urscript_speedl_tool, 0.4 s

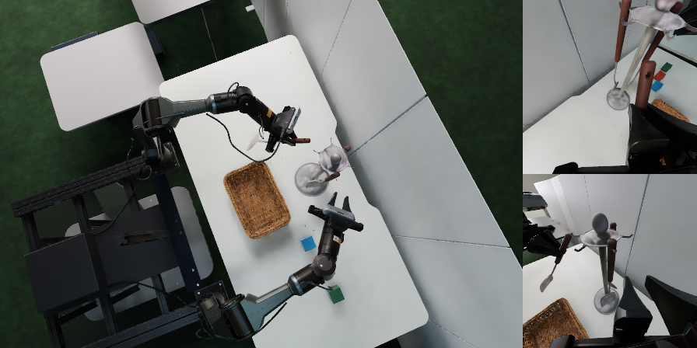R 243 886 71, 33 39 86, 93 1 -36, 29. L 104 922 268, 67 64 -36, -41 -8 -91, 16. Camera 1248, 0 99 17, 100 0 0

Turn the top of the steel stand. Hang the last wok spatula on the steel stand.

speedl(in_tool([0.000, 0.000, 0.000, 0.00, 0.00, 0.00]), a=5) # right
rq_move(178) # right
speedl(in_tool([0.026, 0.018, 0.003, -0.03, 0.08, 0.08]), a=5) # left
rq_move(255) # left
